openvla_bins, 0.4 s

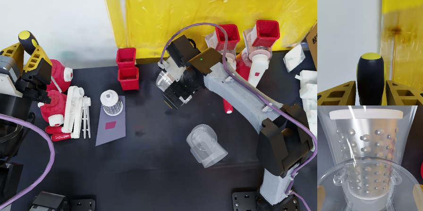R 76 -51 920, -14 18 97, 69 -69 23, 92. L -237 -101 540, 19 -96 18, 98 18 -6, 27. Camera 969, 0 -32 -95

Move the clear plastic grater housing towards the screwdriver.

127 129 136 128 128 128 255 128 128 128 128 128 128 0
